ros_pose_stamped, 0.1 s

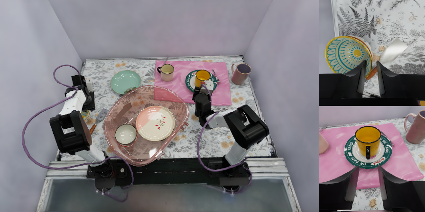R 410 -207 103, 97 -21 -15, -22 -98 1, 42. L 317 432 81, 34 24 -91, 18 -97 -19, 24. Camera -183 16 952, 51 2 -86, 0 -100 -3
right_pose: {position: {x: 0.4097, y: -0.2067, z: 0.1028}, orientation: {x: 0.753, y: -0.080, z: 0.649, w: 0.073}}
right_gripper: {position: 0.0419}
left_pose: {position: {x: 0.3175, y: 0.4319, z: 0.0811}, orientation: {x: -0.974, y: -0.070, z: -0.182, w: 0.112}}
left_gripper: {position: 0.0240}

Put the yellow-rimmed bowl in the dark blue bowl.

right_pose: {position: {x: 0.4097, y: -0.2067, z: 0.1025}, orientation: {x: 0.753, y: -0.081, z: 0.649, w: 0.073}}
right_gripper: {position: 0.0424}
left_pose: {position: {x: 0.3173, y: 0.4319, z: 0.0810}, orientation: {x: -0.975, y: -0.070, z: -0.181, w: 0.111}}
left_gripper: {position: 0.0209}
